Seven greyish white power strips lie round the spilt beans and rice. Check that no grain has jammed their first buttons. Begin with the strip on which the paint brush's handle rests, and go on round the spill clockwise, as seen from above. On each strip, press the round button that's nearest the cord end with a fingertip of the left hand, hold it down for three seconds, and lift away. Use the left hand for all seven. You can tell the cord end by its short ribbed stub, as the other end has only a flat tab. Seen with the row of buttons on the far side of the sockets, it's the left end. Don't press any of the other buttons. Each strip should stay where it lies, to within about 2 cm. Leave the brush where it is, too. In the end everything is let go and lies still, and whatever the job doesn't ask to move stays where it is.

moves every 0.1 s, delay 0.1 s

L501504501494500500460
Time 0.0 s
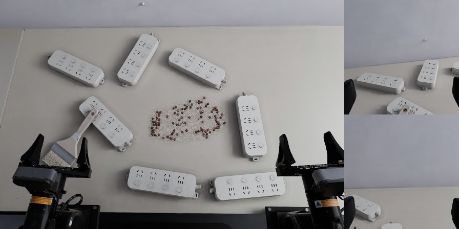C568 R574659298490502599599511510100 L430659299507509599600505493092

L502508503488501500460
L503512504481502501460
L505514505478502501460
L506516505476503501460
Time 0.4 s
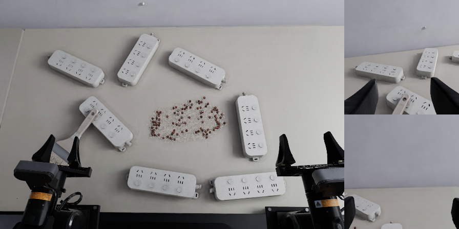C568 R574659298490502599599511510100 L430663300507526596599506491036

L507517505475503501464
L507516505475503501480
L508516505475503501500
L508516505475503501500
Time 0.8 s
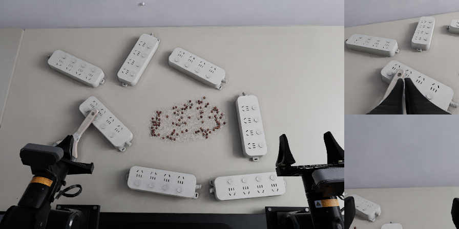C568 R574659298490502599599511510100 L432669302508555583599505487000

L509516504475503501500
L510516505475503502500
L510517505475503502500
L510518506475502502500
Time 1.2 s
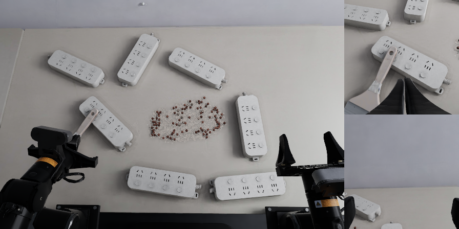C568 R574659298490502599599511510100 L435674304509576564598503482000

L509518507475502503500
L511519508475503504500
L512520509475503504500
L513524510474503504500
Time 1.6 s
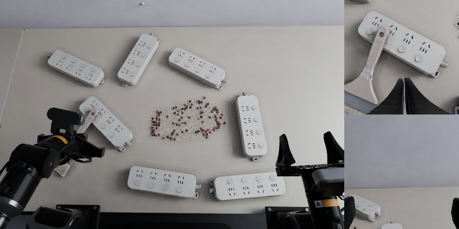C568 R574659298490502599599511510100 L438680307507590543598503479000

L514526511474503504500
L514527511477502503500
L514524509481502503500
L512520507485502502500
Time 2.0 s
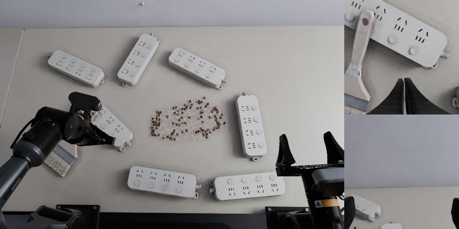C568 R574659298490502599599511510100 L442690312502599516597502475000

L510516505488501501500
L509513504491501501500
L508512503492501501500
L507510502494501501500
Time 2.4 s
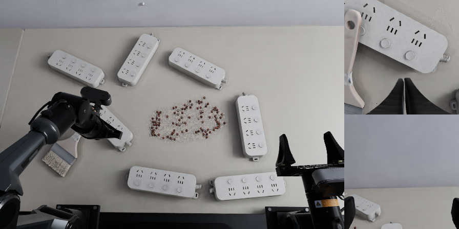C568 R574659298490502599599511510100 L444694314501600508596501473000

L506509502494501500500
L506508501495500500500
L506508501495500500500
L505507501495500500500
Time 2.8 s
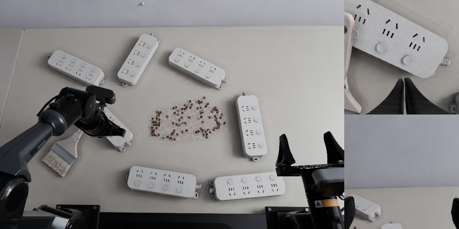C568 R574659298490502599599511510100 L445697316500600503596501473000

L505505500496501500500
L504503499
L503501498
L503501498
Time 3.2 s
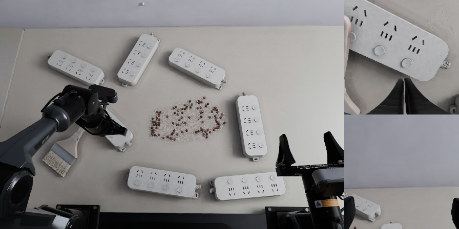C568 R574659298490502599599511510100 L445698316500600502596500473000

L503501497
L503501497
L502501498
L502501499
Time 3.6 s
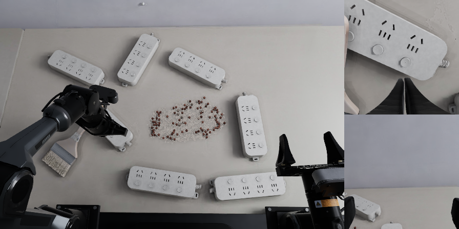C568 R574659298490502599599511510100 L446698316500600501596500473000

hold
hold
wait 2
L500508503
L501515506
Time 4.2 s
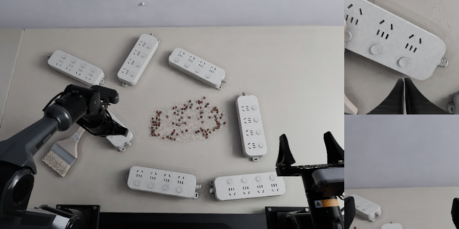C568 R574659298490502599599511510100 L446699315500600499596500473000

L502519507
L502520508
L501518507
L500516504
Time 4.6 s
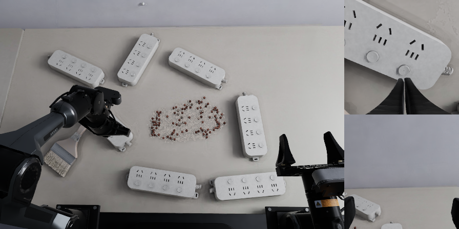C568 R574659298490502599599511510100 L447705317500600499596500473000

L500514501
L500512501
L499512501
L499511500
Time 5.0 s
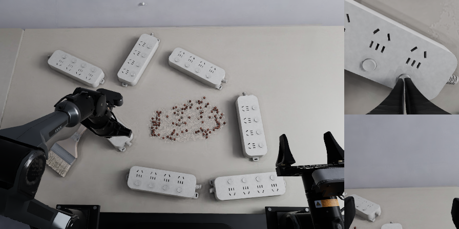C568 R574659298490502599599511510100 L447708318500600499596500473000

L499511500
L499508500
L499508499
L499509498499499500500
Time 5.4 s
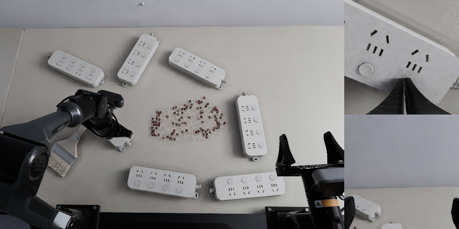C568 R574659298490502599599511510100 L447710318500600499596500472000

L498509498
L498508498
L499508498
L499508498
L498508498
L498508498
L499508498
L499508498
L498508498
L498508498
L499508498
L499508498
L498508498
L499508498
L499508498
L498508498
L498508498
L499508498
L499508498
L498508498
L498508498
L499508498
L498508498
L498508498
L498508498
L498508498
L499508498
L499508498
L498508498
L498508498
L499508498
L498508498
L498508498
L498508498
L499508498
L498508498
L498496498
L499483498
L495472511501497500500
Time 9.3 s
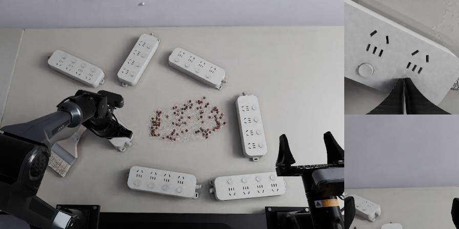C568 R574659298490502599599511510100 L447710317500600498596500473000

L492463525504494500500
L488468536505492499500
L484475539506491499500
L482481539505491500500
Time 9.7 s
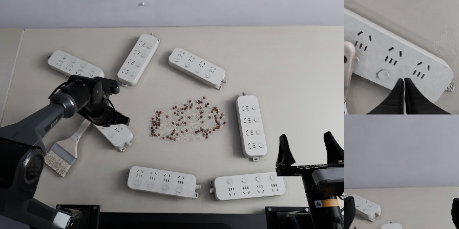C568 R574659298490502599599511510100 L445699328501600503598499479000

L486490526503494500500
L484493526503494500500
L481495529504493500500
L478494536505492500500
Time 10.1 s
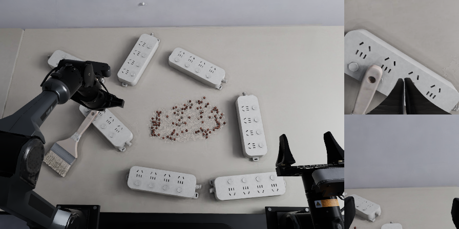C568 R574659298490502599599511510100 L441696338502600507599499486000

L482495527503494500500
L481496526503494500500
L478496529504493500500
L474496534505492500500
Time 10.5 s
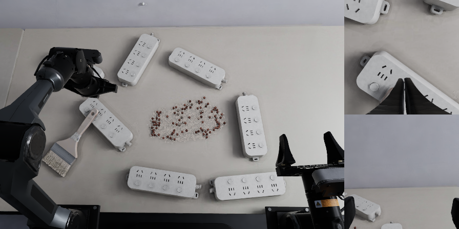C568 R574659298490502599599511510100 L435695348501599512600499493000

L479497525504494500500
L477498524503494501500
L474499527504493501500
L470499531505492500500
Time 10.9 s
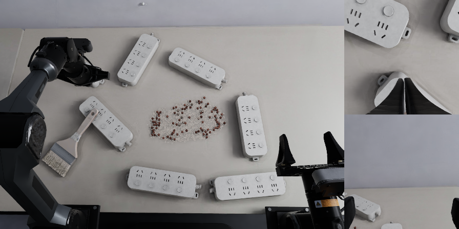C568 R574659298490502599599511510100 L427695359500599516600499501000

L475499523504494501500
L473499522503494501500
L471499525504493501500
L466500528505493501500
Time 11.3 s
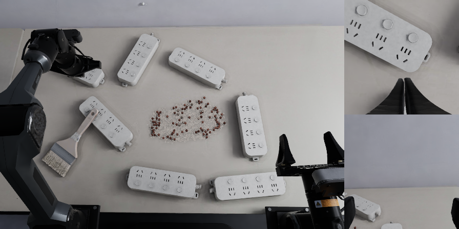C568 R574659298490502599599511510100 L420695367499598520600499507000

L473500520504494501500
L471501519504494501500
L471501519504494501500
L471501519503495501500
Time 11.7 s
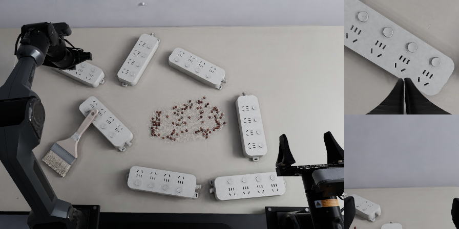C568 R574659298490502599599511510100 L411696374497597523599499514000

L474500516503495501500
L479500512502496501500
L482500510502496501500
L485499508502497501500
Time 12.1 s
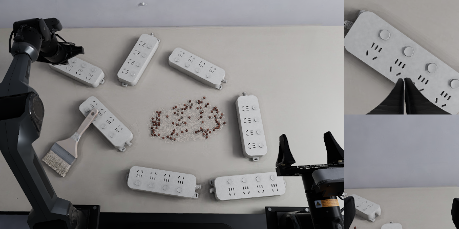C568 R574659298490502599599511510100 L404697379496597525598499518000

L486499506502498501500
L487499505502498501500
L487499505502498501500
L488499506502497501500
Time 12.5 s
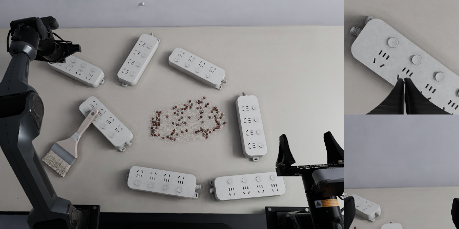C568 R574659298490502599599511510100 L401698381495596526598499520000

L488499506502498501500
L490498504
L492498502
L494497501
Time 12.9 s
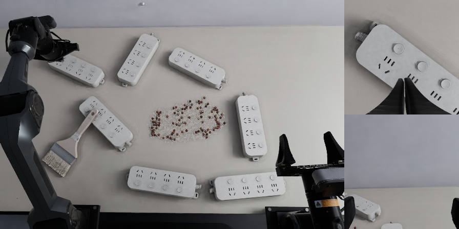C568 R574659298490502599599511510100 L400698382495596527598499521000

L495497500
L495497500
L495497500
L496497500
L497497500
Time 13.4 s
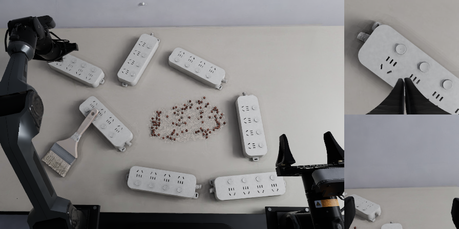C568 R574659298490502599599511510100 L399698382495596527598499522000

L498497501
L499498501
L499498501
L499498501
L500498501
L500498501
L500498501
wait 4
L497505510
L494511520
L494518521
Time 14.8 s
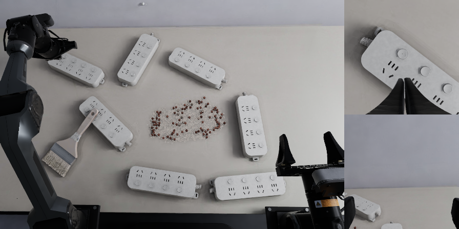C568 R574659298490502599599511510100 L397697388494595531598499522000

L495526515496500499500
L496528508496500499500
L497526505496500499500
L498518501497500499500
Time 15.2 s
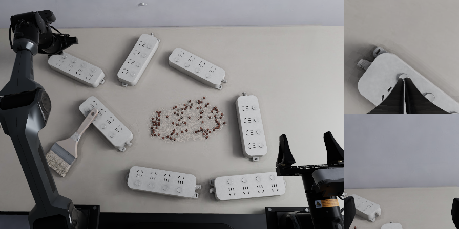C568 R574659298490502599599511510100 L396703392494595530598499522000

L499516499497500499500
L500516498
L500517497
L500518497
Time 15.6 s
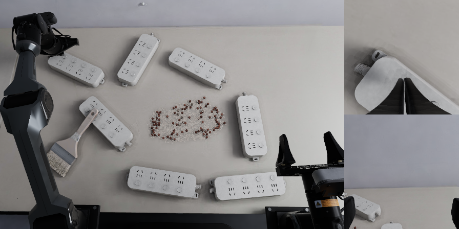C568 R574659298490502599599511510100 L396706392494596529598499522000

L500517497
L500518496
L501519496497500499500
L500517496497500499500
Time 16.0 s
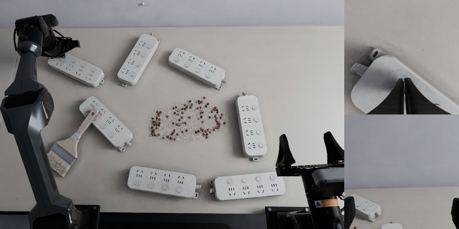C568 R574659298490502599599511510100 L396709392494596528598499522000

L500513496
L500512497
L500512497
L500512496
L500512496
L500512497
L501512497
L501510497
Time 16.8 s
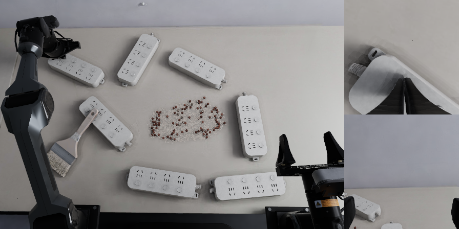C568 R574659298490502599599511510100 L396710392494596528598500522000

L501509497
L501509497
L501509497
L501508497
L501508497
L501508497
L501508497
L501508497
L501508498
L501508498
L501508497
L501508497
L501508498
L501508497
L501508497
L501508497
L502508497
L502508498
L501508498
L501508497
L501508497
L501508497
L501508497
L501508497
L501508497
L501508497
L502508498
L502495497
L501483497
L513473501500502500500
L524463505503504501500
L536462510506507501500
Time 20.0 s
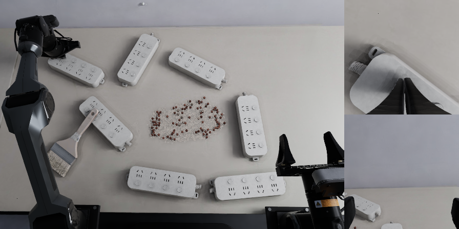C568 R574659298490502599599511510100 L399707392495596526598500520000

L544461514508509501500
L544464514509509502500
L544470514509508501500
L544473513509508501500
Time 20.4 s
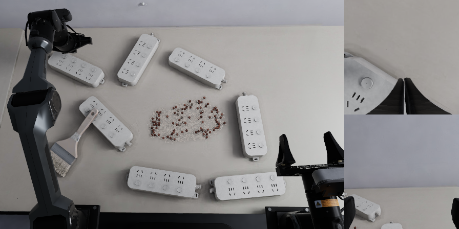C568 R574659298490502599599511510100 L413702394497595531600499510000

L543475512509508501500
L544476511509508501500
L545476510509509500500
L544477510509508500500
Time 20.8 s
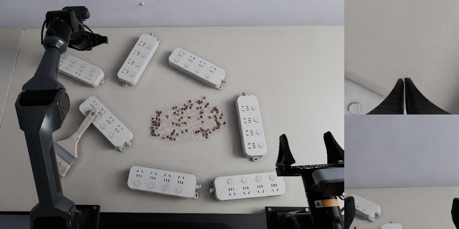C568 R574659298490502599599511510100 L426701396500594535600499501000

L545478508509508500500
L547479507509508500500
L546479506509508500500
L546480505508508499500
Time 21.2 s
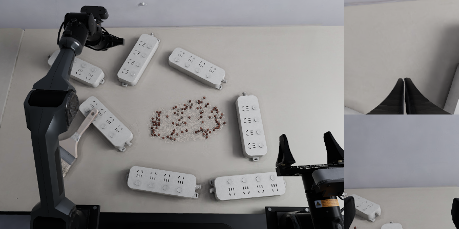C568 R574659298490502599599511510100 L440701397504592540600499491000

L545481504508508499500
L544481503508508499500
L543483501507508499500
L540483501507507499500
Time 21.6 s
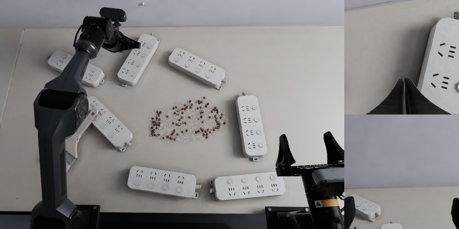C568 R574659298490502599599511510100 L455703396509590542598499481000

L534482501507506499500
L529482502506505499500
L523481502506504499500
L519481502505503499500
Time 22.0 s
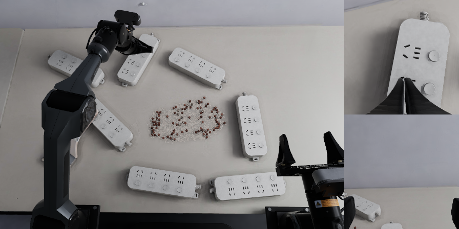C568 R574659298490502599599511510100 L463703395511589543597499476000

L516482503505503499500
L515483502505502499500
L514483503505502499500
L514484502504502499500
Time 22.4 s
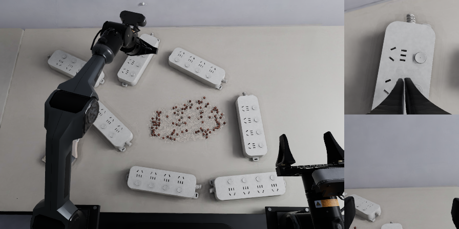C568 R574659298490502599599511510100 L467704394512589544597499474000

L513484502504502499500
L512484503504502499500
L510484503504501499500
L507484503504501499500
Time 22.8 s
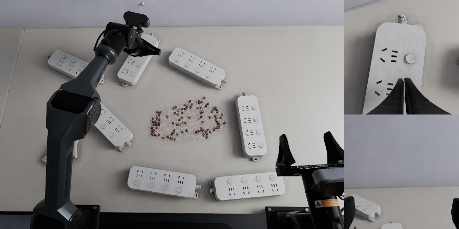C568 R574659298490502599599511510100 L469704394513589544596499472000

L506484504504501499500
L505484504504501499500
L505484504504500499500
L505484503504500499500
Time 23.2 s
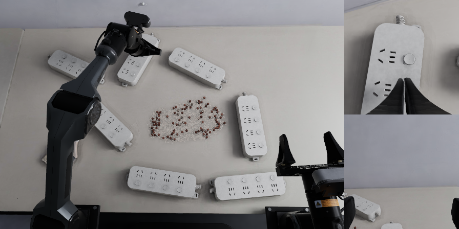C568 R574659298490502599599511510100 L470703394514588545596499472000

L504485503503500499500
L503487502
L501491502
L501494501
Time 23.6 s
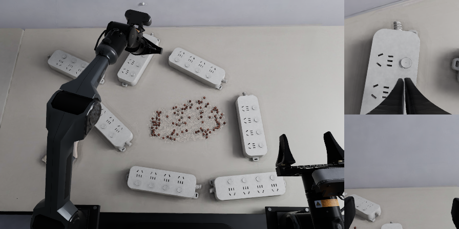C568 R574659298490502599599511510100 L470701394514587547596499472000

L500497501
hold
hold
hold
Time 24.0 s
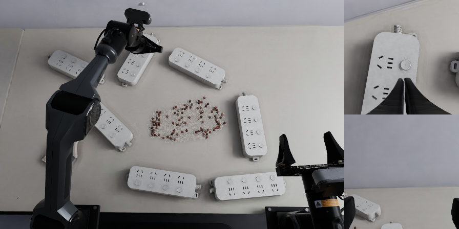C568 R574659298490502599599511510100 L471699395515587548596499472000

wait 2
L502505506
L505510513
L505516514
L504523510
L503525505497500501500
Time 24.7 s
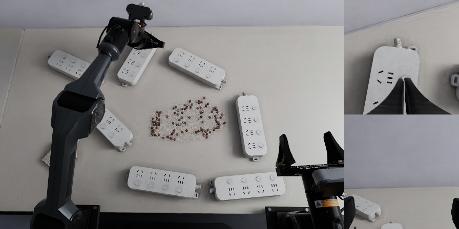C568 R574659298490502599599511510100 L472702400515586549596499472000

L502522503
L501519501
L501517500
L500516499
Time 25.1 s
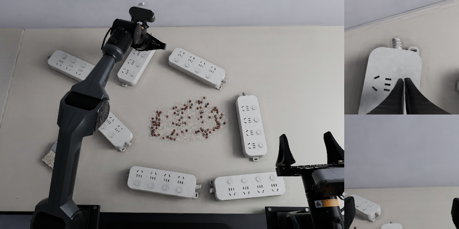C568 R574659298490502599599511510100 L473706401515586548596499472000

L500516499
L500515499
L500515499
L500517498498501501500
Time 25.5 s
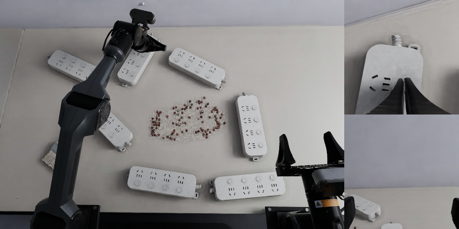C568 R574659298490502599599511510100 L473708401515587548596499472000

L499517497
L499514498
L499512498
L499512498
